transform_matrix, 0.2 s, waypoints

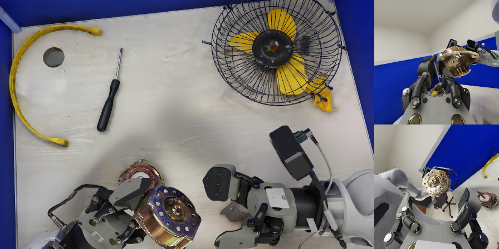R 226 45 338, 10 99 11, 65 2 -76, 116. L 249 121 347, 39 -70 60, -76 -61 -23, 4. Camera 238 70 908, 18 -2 -98, -10 -100 0
right matrix: 0.756 0.647 0.097 0.226 -0.147 0.023 0.989 0.045 0.637 -0.762 0.112 0.338; gripper: 0.116
left matrix: -0.527 -0.755 0.389 0.249 0.361 -0.613 -0.702 0.121 0.769 -0.230 0.596 0.347; gripper: 0.004

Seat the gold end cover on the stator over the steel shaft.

right matrix: 0.735 0.670 0.103 0.226 -0.124 -0.016 0.992 0.043 0.667 -0.742 0.072 0.340
left matrix: -0.531 -0.750 0.395 0.248 0.344 -0.616 -0.709 0.120 0.775 -0.240 0.585 0.343; gripper: 0.000
